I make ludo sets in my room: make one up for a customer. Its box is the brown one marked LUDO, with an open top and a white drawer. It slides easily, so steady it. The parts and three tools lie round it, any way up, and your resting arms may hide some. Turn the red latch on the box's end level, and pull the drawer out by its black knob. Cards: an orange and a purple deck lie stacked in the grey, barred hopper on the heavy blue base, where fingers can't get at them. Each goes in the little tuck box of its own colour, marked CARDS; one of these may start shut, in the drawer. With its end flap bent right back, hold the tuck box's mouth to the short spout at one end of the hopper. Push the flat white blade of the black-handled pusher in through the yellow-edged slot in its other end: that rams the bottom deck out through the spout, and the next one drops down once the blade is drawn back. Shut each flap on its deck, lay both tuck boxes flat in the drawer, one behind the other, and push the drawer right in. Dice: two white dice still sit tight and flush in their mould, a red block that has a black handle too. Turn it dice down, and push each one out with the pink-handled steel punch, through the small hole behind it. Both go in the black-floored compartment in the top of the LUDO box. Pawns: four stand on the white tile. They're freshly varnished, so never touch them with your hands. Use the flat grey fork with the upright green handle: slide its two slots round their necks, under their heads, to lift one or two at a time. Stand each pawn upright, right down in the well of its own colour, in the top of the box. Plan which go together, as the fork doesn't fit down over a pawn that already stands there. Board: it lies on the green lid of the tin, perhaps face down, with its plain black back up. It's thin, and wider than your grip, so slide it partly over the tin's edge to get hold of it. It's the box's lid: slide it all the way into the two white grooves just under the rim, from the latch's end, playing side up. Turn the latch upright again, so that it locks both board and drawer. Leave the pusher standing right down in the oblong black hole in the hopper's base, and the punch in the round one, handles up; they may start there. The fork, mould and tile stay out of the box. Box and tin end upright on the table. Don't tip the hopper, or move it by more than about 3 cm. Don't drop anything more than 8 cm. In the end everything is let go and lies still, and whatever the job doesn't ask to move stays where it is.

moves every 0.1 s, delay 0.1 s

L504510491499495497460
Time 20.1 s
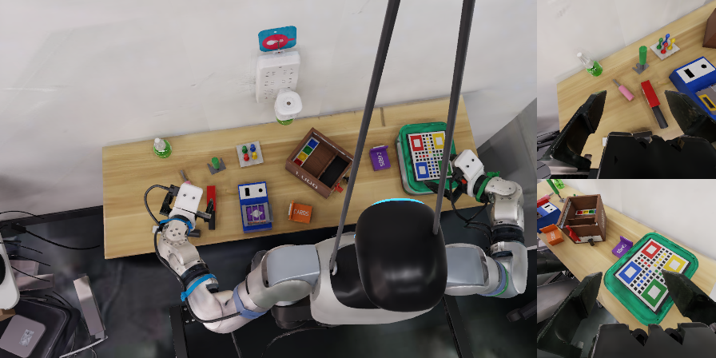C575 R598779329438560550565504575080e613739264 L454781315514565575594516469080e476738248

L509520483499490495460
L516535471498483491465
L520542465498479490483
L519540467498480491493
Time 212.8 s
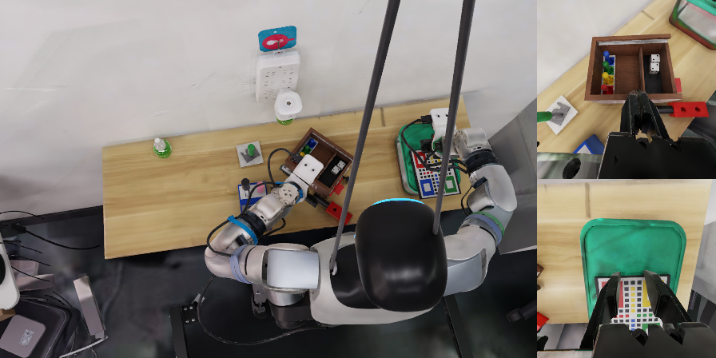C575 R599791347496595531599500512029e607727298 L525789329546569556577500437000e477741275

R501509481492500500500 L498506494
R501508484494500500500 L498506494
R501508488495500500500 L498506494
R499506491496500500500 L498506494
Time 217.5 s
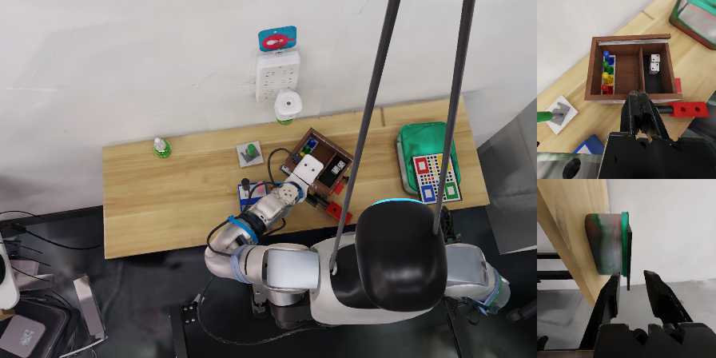C575 R605791309498500600500400500029e606744258 L525789329546569556577500437000e477741275

R501502512 L498506494
R502502507 L498506494
R501501506 L498506494
R501501508499501501500e498501498 L498506494
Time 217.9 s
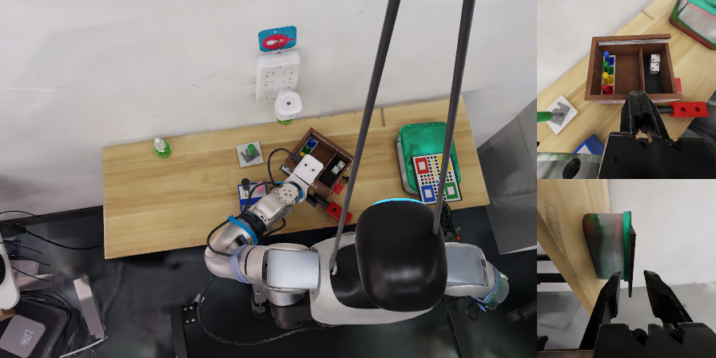C575 R605792312497501600500400501029e606744260 L525789329546569556577500437000e477741275

R501500510e498501498 L498506494
R501499512 L498506494
R501499509 L498506494
R501500504 L498506494
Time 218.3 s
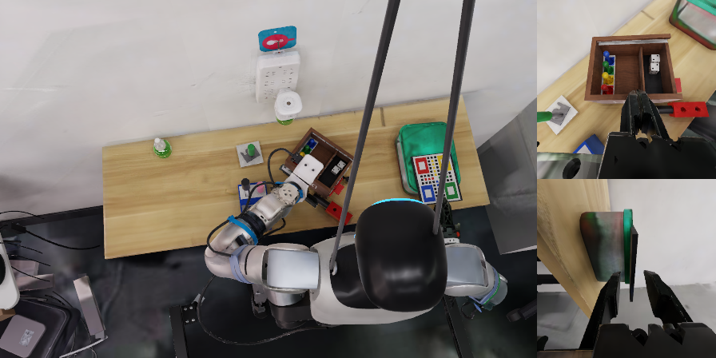C575 R605792315498502600501400502029e606745260 L525789329546569556577500437000e477741275

R501499503 L498506494
R501499503 L498506494
R501499502 L498506494
R501499502 L498506494
R501499502 L498506494
L498506494
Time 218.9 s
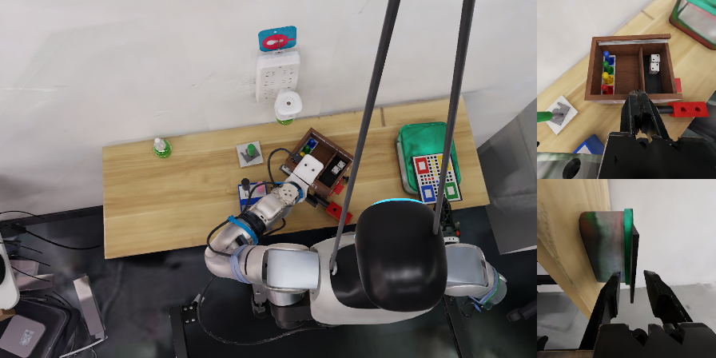C575 R605792316498502600501400502029e606745260 L525789329546569556577500437000e477741275

L498506494
L498506494
L498506494
R501500500500500499470 L498506494
R500500500500500500470 L498506494
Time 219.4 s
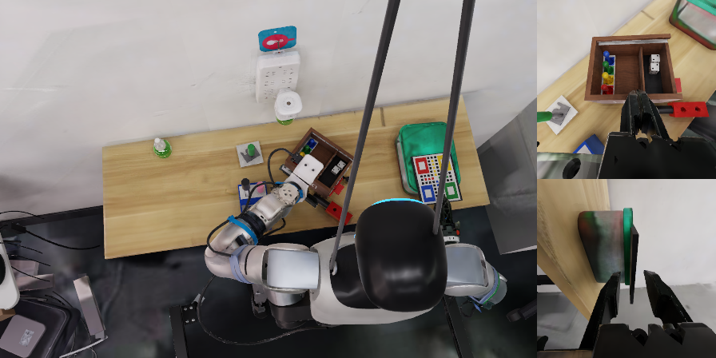C575 R605792316498502600501400502016e606745260 L525789329546569556577500437000e477741275

R500500500500500500484 L498506494
R500502499 L498506494
R500502499 L498506494
L498506494
L498506494
L498506494
L498506494
L498506494
R499493500499499500496 L498506494
R498485500499498500496 L498506494
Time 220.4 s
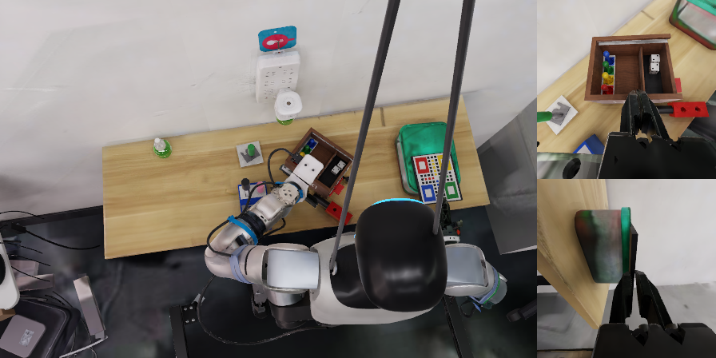C575 R606791316498501600501400501005e606744260 L525789329546569556577500437000e477741275

R479481497501487501496 L498506494
R464480494503477501496 L498506494
R446484491504466502496 L498506494
R438487487503460503496 L498506494
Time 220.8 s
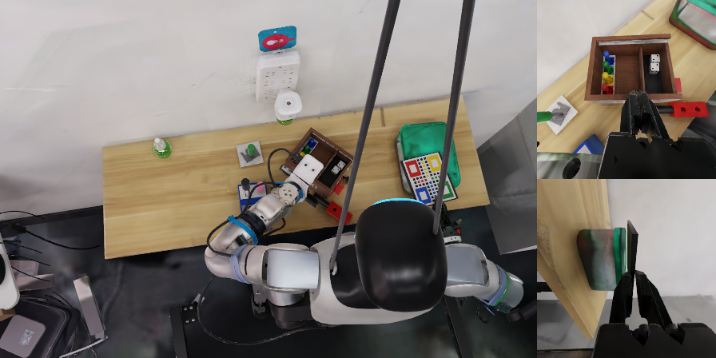C575 R599788314480505598500400505005e611740259 L525789329546569556577500437000e477741275

R438497485503459503496 L498506494
R443504484502462502496 L498506494
R456508487502472502496 L498506494
R468506490501480502496 L498506494
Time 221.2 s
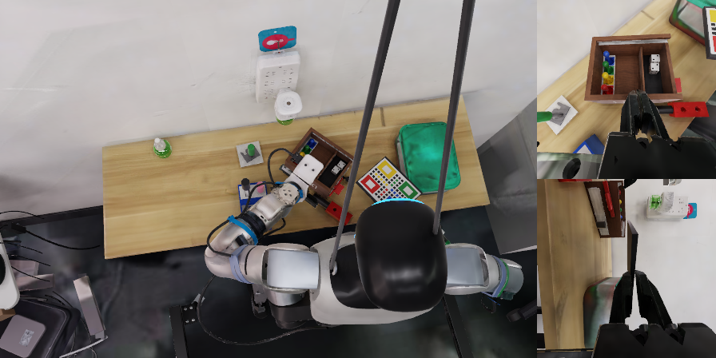C575 R577788311436503577500400504005e611741265 L525789329546569556577500437000e477741275

R477505497501488502496 L498506494
R480503504502493502495 L498506494
R487500504502497502495 L498506494
R494498503 L498506494
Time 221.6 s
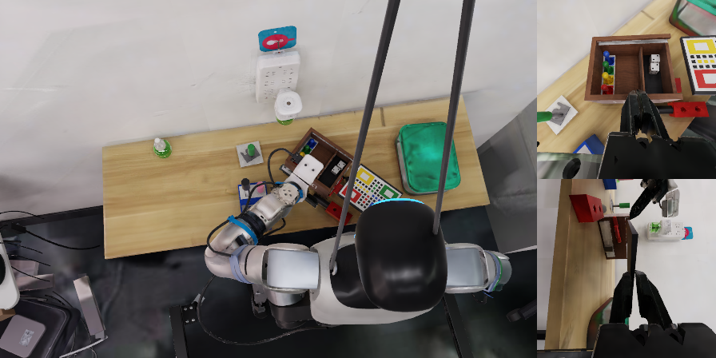C575 R570791311428503570500400504005e608743269 L525789329546569556577500437000e477741275

R497496501 L498506494
R498495501503499502495 L498506494
R498495501503499502495 L498506494
R498495502503499502495 L498506494
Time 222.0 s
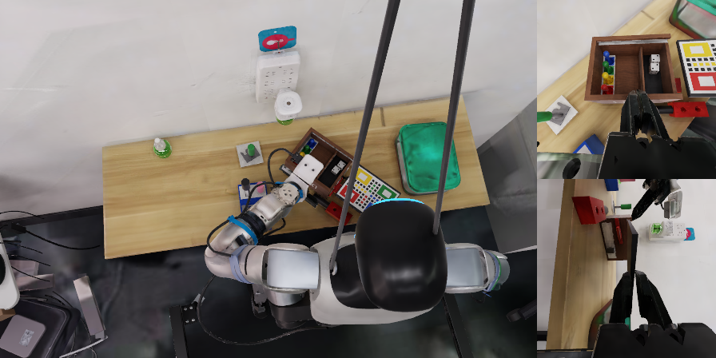C575 R570791311428503570500400504005e607744269 L525789329546569556577500437000e477741275

R498496502 L498506494
R498497501 L498506494
L498506494
L498506494
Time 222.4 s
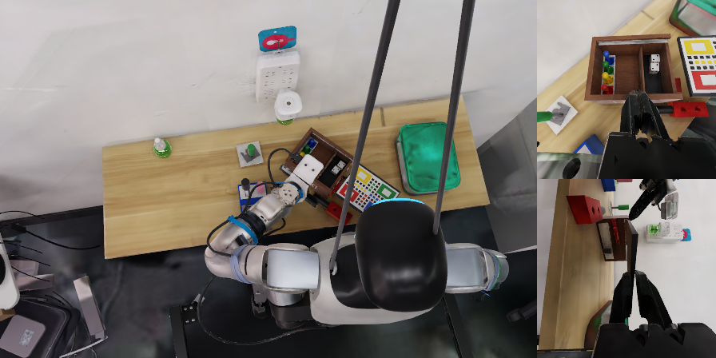C575 R570790311428501569501400502005e607744269 L525789329546569556577500437000e477741275

L498506494
L498506494
R499501502501500499495 L498506495
R498502503502499499495 L498506494
R497503504 L498506494
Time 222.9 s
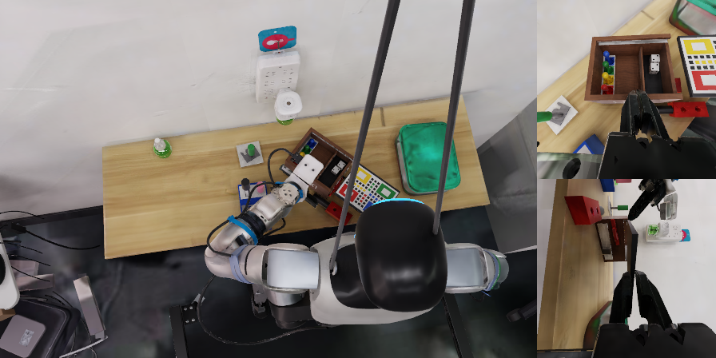C575 R569790311428500569501400501005e607744270 L525789329546569556577500437000e477741275

R496503504502499499495 L498506494
R498502502 L498506494
L498506494
L498506494
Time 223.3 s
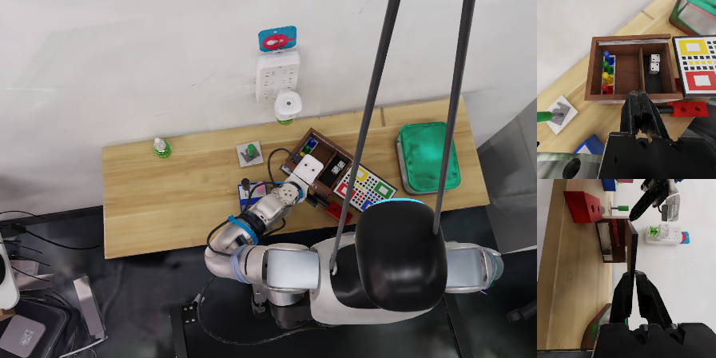C575 R568791313427499568500400499005e605745271 L525789329546569556577500437000e477741275

L498506494
L498506494
L498506494
L498506494
L498506494
R498500502 L498506494
R497500503 L498506494
R496501503 L498506494
R497502503 L498506494
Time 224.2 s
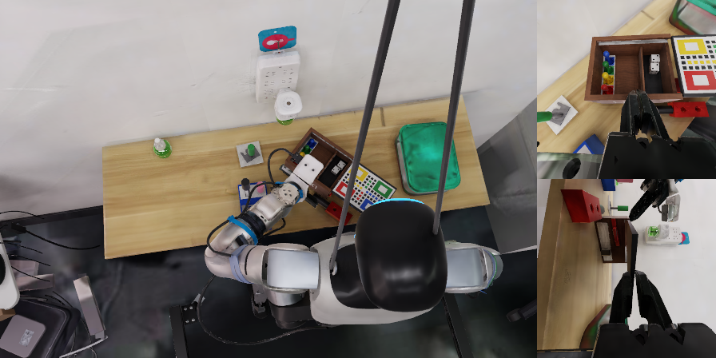C575 R568791313427499568500400499005e605745271 L525789329546569556577500437000e477741275

R497504502 L498506494
R497505503 L498506494
R496504503 L498506494
R495503504 L498506494
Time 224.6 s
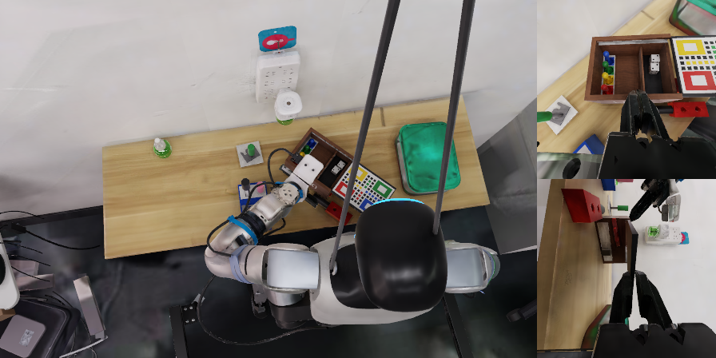C575 R567791313427498568501400498005e604746271 L525789329546569556577500437000e477741275

R493502505 L498506494
R492501506 L498506494
R493500506 L498506494
R494499504 L498506494
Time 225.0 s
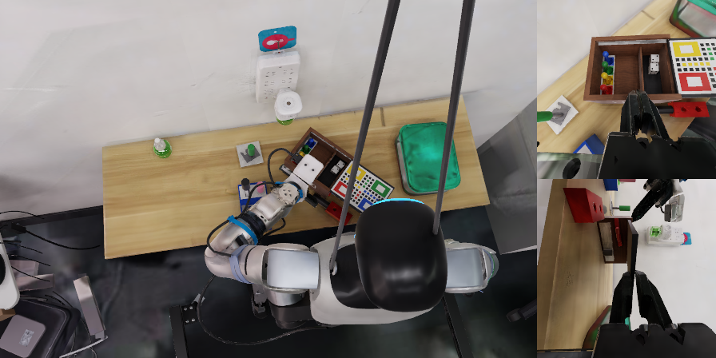C575 R566792314427500568500400499005e603746272 L524789329546569556578500437000e477741275

R498500502 L498505495
L498505495
L498505495
L498505495
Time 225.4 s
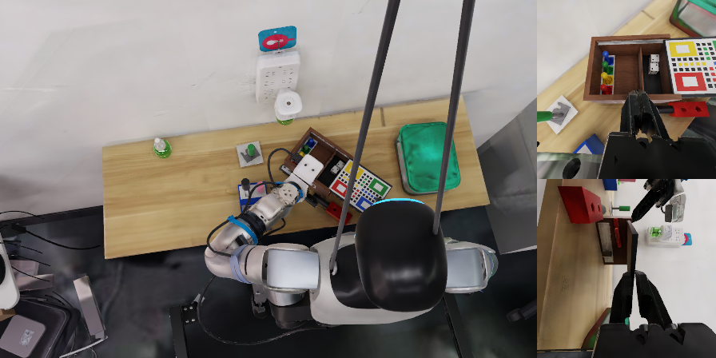C575 R565792315426500568500400499005e603746272 L524789329546569556578500437000e477741275

L499505496
L498505496
L498505495
L499505495
R493500504 L498505495
R487500509 L498505495
R483500512 L498505495
R483500513 L498505495
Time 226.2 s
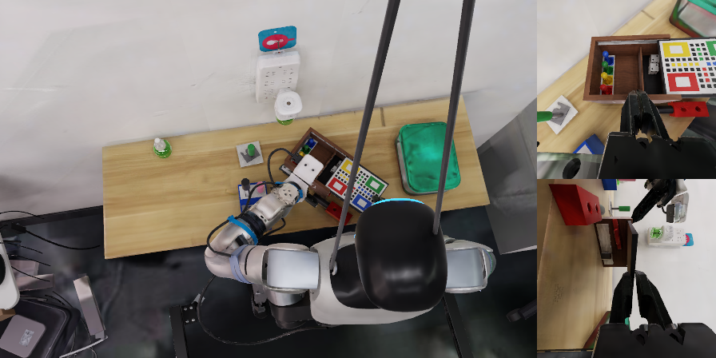C575 R562792318426500568500400499005e602747274 L524789329546569556577500437000e477741275

R484500513 L498505495
R484500514 L498505495
R484500513 L498505495
R484500514 L498505496
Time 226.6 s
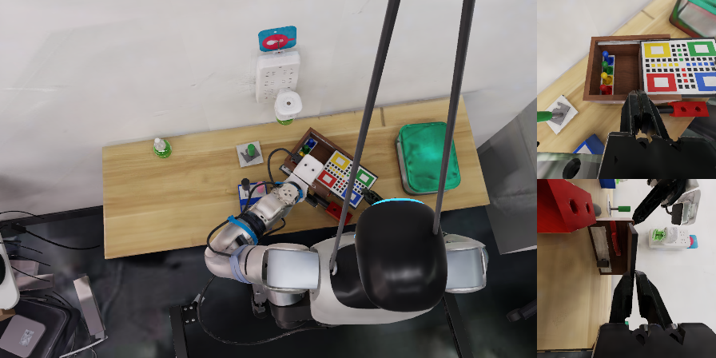C575 R556792321426499567500400499005e599748276 L524789329546569556577500437000e477741275

R491500509 L498505496
R491500509 L498505495
R492500509 L498505495
R491500510 L498505495
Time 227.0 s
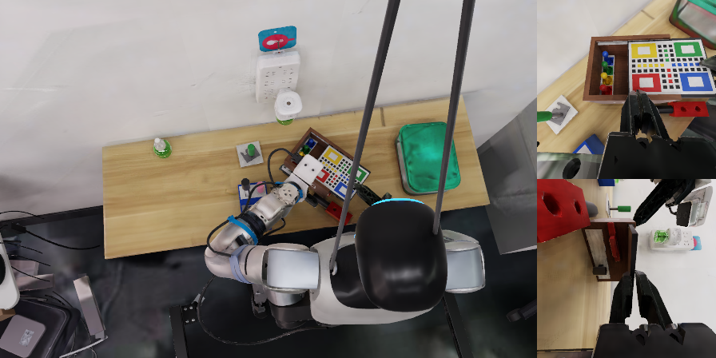C575 R552792325426500567500400499005e596749278 L525789329546569556577500437000e477741275

R495500507 L498505496
R496500506 L498505496
R496500506 L498505495
R495500507 L498505495
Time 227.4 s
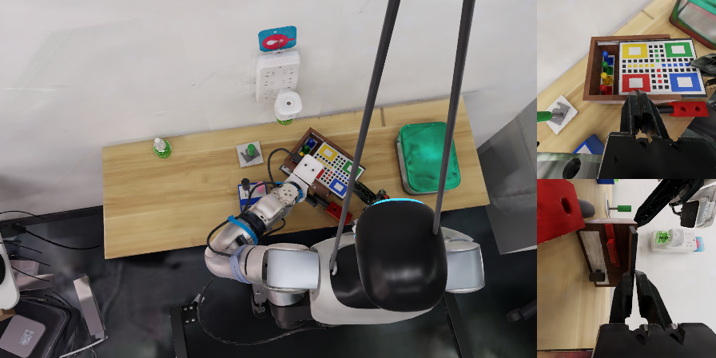C575 R549792327426500567500400499005e594749279 L525789329546569556577500437000e477741275

R494500507 L498505495
R494500507 L498504496
R496500505 L498504496
R499500504 L498505495
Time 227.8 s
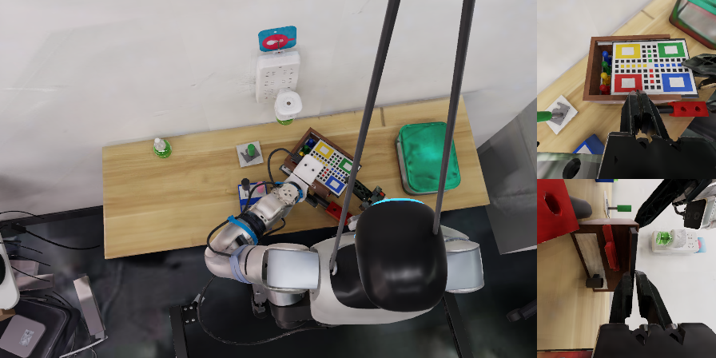C575 R547792328426499567500400499005e592749280 L525789329546569556577500437000e477741275

R501500503 L498505495
R501500503 L498505495
R501500502 L498505496
R501500502 L498505496
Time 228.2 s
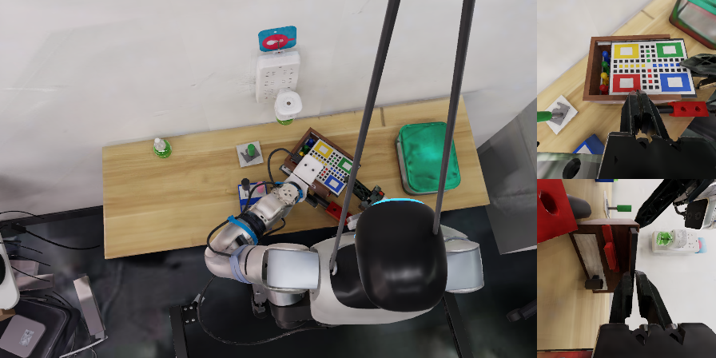C575 R546792329426499567500400499005e591750280 L525789329546569556577500437000e477741275

R501500502 L498505495
L498505495
L498505496
L498505496
L498505495
R501500501500501500514 L498505495
R501500501500501500513 L498505495
R500499500500500500510 L498505496
L498505496
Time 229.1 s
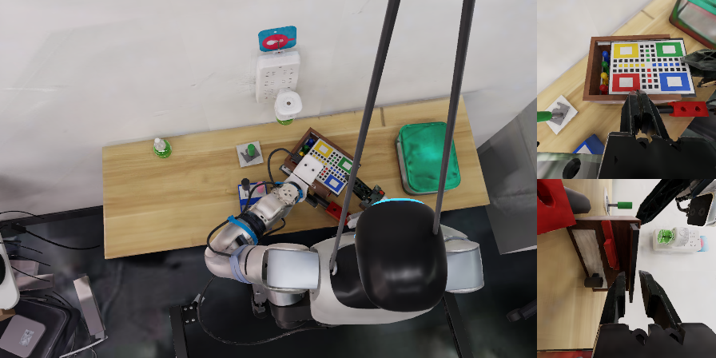C575 R547792329427500568499400500017e592749280 L525789329546569556577500437000e477741275

R498499498 L498505495
L498505495
L498505495
L498505496
L498504496
L498505495
L498505495
L498505496
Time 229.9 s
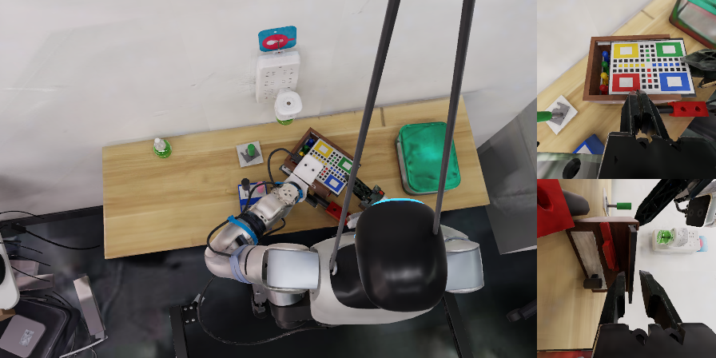C575 R547792329427500568500400500017e592749280 L525789329546569556577500437000e477741275

L498505496
L498505495
R507500496 L498505495
R513500491 L498505496
R515499489 L498504496
R510496490500500500500 L498505495
R504495494498500499500 L498505495
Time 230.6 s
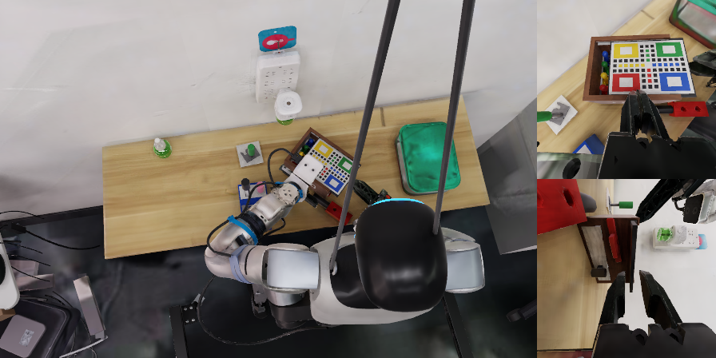C575 R552792326427501569499400501017e596748278 L525789329546569556577500437000e477741275

R501495499497500497500 L498505496
R496494501496500497500 L498505496
R497494502496500496500 L498505495
R496493502496500496500 L498505495
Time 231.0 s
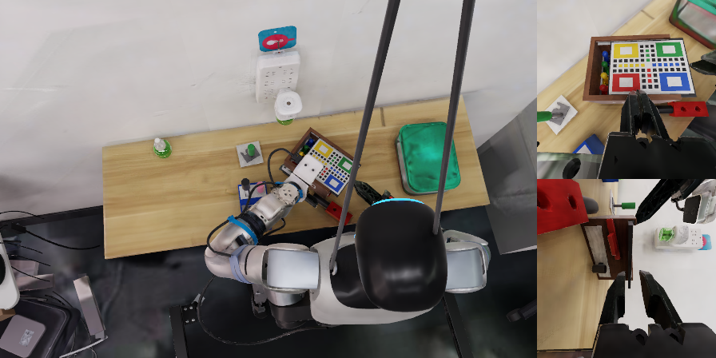C575 R552791325427508568494400506017e601746277 L525789329546569556577500437000e477741275

R498493503496501496500 L498505495
R497493503496501496500 L498504496
R498494503496501496500 L498505496
R498494503496501497500 L498505495
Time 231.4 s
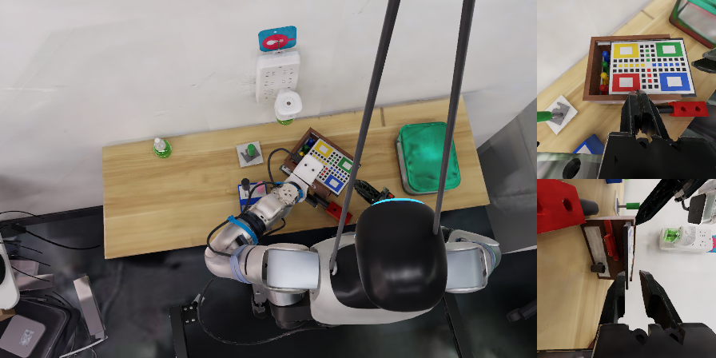C575 R552789325428517568488401512017e605744276 L525789329546569556577500437000e477741275

R498494504496501497500 L498505496
R495495506497501498500 L498505496
R492496508 L498505495
R490496511 L498505495
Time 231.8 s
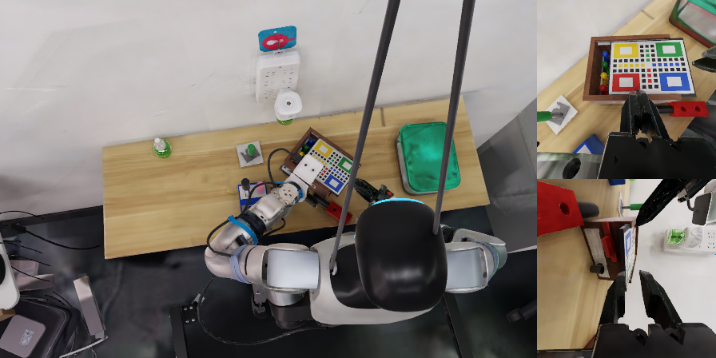C575 R551789326429522567484403516017e606743276 L525789329546569556577500437000e477741275

R489497511 L498505495
R494498509 L498504496
R495498508 L498504496
R494498508 L498505496
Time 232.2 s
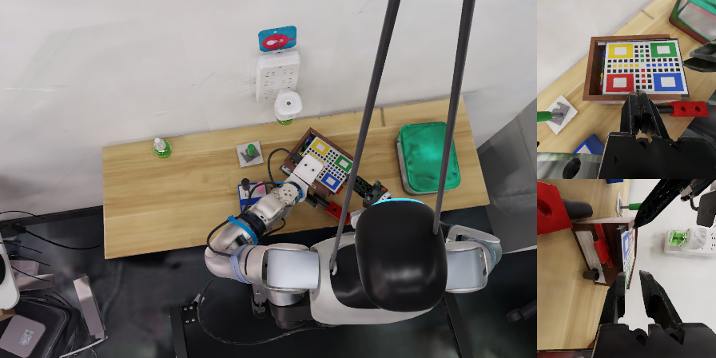C575 R547788328429523566484403516017e604744278 L525789329546569556577500437000e477741275

R492497509 L498505495
R493498509 L498505495
R493498509 L498505496
R493498509 L498505496
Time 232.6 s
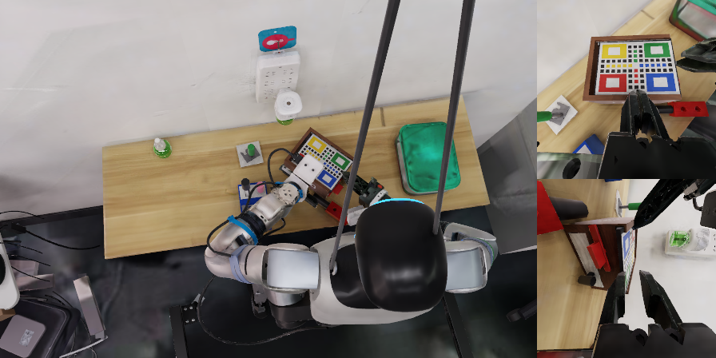C575 R545789330429522567484403516017e603744279 L525789329546569556577500437000e477741275

R495497507 L498505495
R497497505 L498505495
R498497505 L498505495
R498497505 L498505496
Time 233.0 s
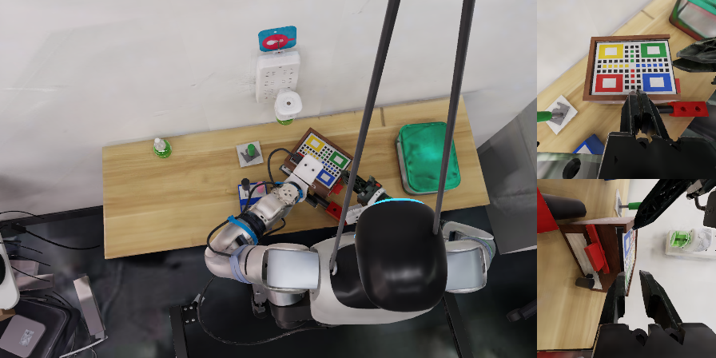C575 R544789331429522566484403516017e602745280 L525789329546569556577500437000e477741275

R498497505 L498504496
R498497505 L498505495
R498497505 L498505495
R498497505 L498505496
R498497505 L498504496
R507495499500501500529 L498505495
R516494492499501501529 L498505495
R513493491490505506517 L498505495
R505490494482510512500 L498504496
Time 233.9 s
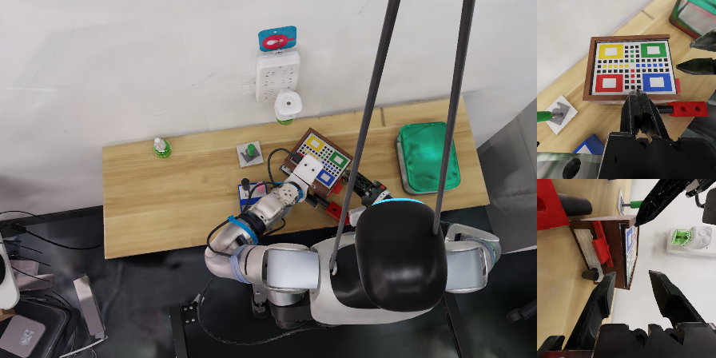C575 R549789328430525567484403520045e605743278 L525789329546569556577500437000e477741275

R499490498472514516500 L498504496
R498490499467516518500 L498505495
R497492500466517518500 L498505495
R497494500467517518500 L498505495
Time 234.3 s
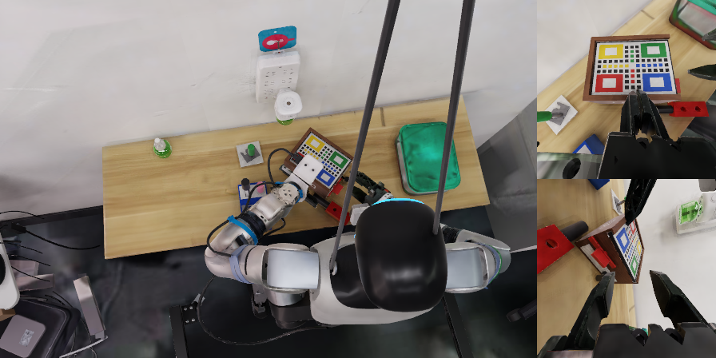C575 R549787326437538567508417555045e608742274 L525789329546569556577500437000e477741275

R498496501474514514500 L498505496
R499497501479511512500 L498504496
R498498501483509510500 L498505496
R498499501485508509500 L498505495
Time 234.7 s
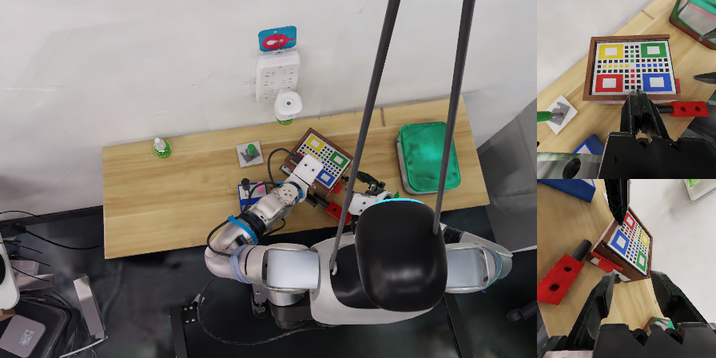C575 R549788325440548564525436572045e608742272 L525789329546569556577500437000e477741275

R498500501486508508500 L498505495
R498500501486508508500 L498505495
R498501501486508508500 L498505496
R498501501486508509500 L498504496
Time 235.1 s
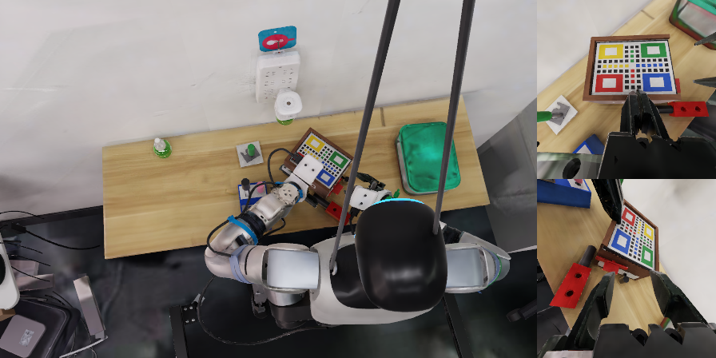C575 R548789324441554560537452580045e608743272 L525789329546569556577500437000e477741275

R498502501486508508500 L498505495
R498502501486508508500 L498505495
R499502501486508508500 L498505496
R499502501486508509500 L498505496
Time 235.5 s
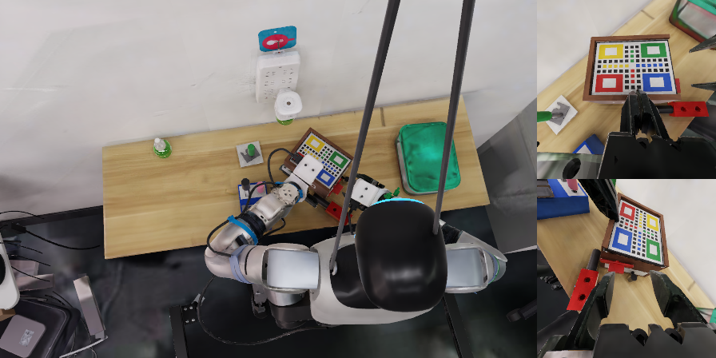C575 R548791323441560554549472583045e606744271 L525789329546569556577500437000e477741275

R499503501485508508500 L498505495
R499503501485508508500 L498505495
R498503501486507508500 L498505496
R499502501487507508500 L498505496
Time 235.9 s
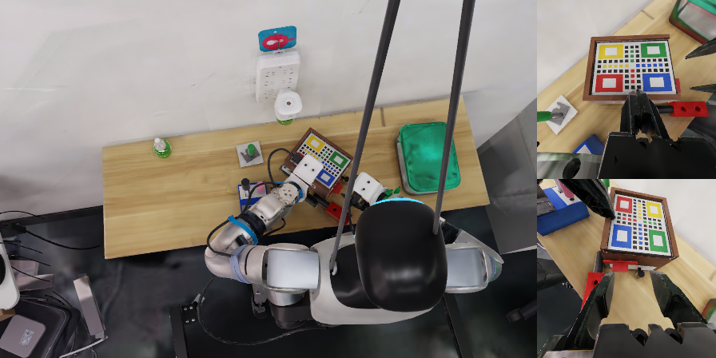C575 R548793322441564549556490582045e605745271 L525789329546569556577500437000e477741275

R499500503492505505500 L498505495
R499498503497503503500 L498505495
R498497504 L498505496
R498496503 L498504496
